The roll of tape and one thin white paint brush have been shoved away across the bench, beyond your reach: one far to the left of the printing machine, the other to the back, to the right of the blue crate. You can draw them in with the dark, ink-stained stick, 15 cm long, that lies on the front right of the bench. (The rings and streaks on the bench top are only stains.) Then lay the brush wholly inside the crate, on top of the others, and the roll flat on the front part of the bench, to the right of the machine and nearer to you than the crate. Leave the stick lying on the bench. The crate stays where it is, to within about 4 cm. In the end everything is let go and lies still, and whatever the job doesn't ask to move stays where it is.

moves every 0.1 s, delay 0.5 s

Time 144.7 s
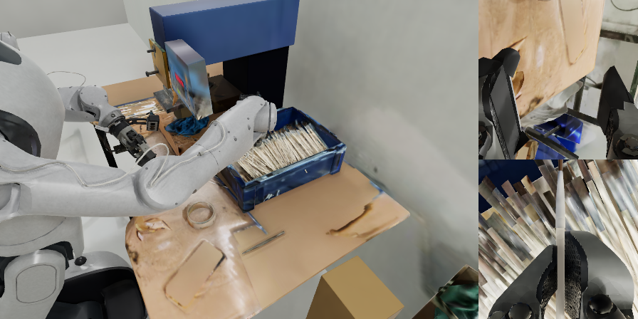C541 R508656449502577564600503494003e457608349 L432654420572548450533413463041e307629468

R498507501499500500497
R498507500
R498507501
R499507500499500501497
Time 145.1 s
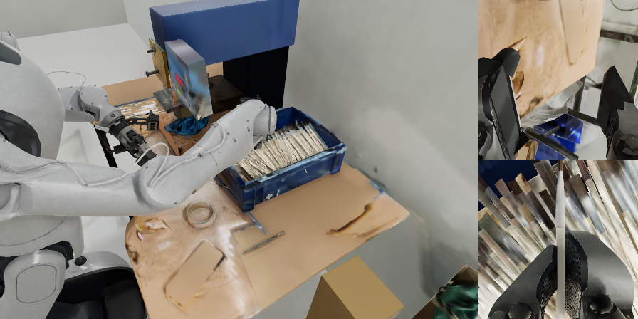C541 R508659449502577564600502494003e456608350 L432654420572548450533413463041e307629468

R498507500
R499505501
R499504501
R499505501
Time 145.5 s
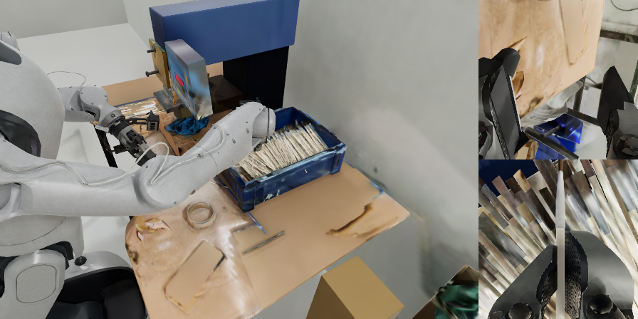C541 R508661449503577563600501494003e456609350 L432654420572548450533413463041e307629468

R499505501499500500497
R498506501
R498505501
R499505501
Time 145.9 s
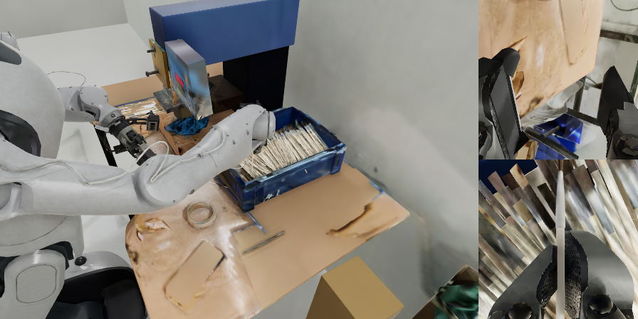C541 R508664449502578563600502494003e456609351 L432654420572548450533413463041e307629468

R499505500
R498504500
R498502501
R498502501
